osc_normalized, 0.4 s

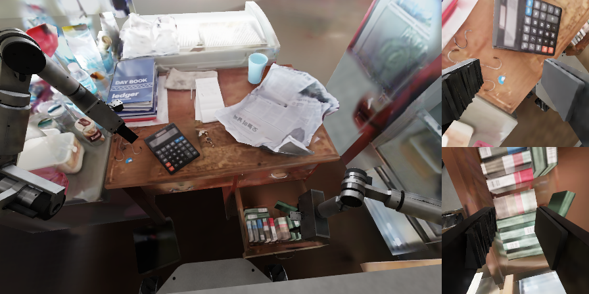R 336 -305 -156, 5 18 -98, 98 -21 1, 41. L 573 232 141, 5 -29 -95, -74 -66 16, 64. Base. Head -5 57. Camera 173 -5 639, 55 -6 -84, -9 -100 2

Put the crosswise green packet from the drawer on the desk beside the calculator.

[0.497, -0.125, -0.308, 0.234, -0.062, -0.417, -0.11, 0.000, 0.000, 0.000, 0.000, 0.000, 0.000, -0.77, 0.000, 0.000, 0.000, 0.000, 0.000]
